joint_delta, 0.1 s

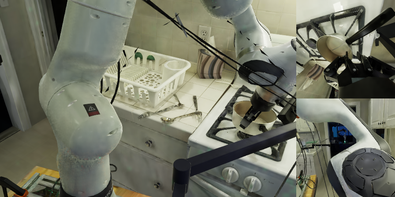R joints -41 20 -5 -124 41 141 -144, 441 -365 81, 31 22 -92, -89 42 -19, 37. Camera -368 -266 628, 81 26 -52, 30 -95 0

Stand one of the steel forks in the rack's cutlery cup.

R552443482472408521681499
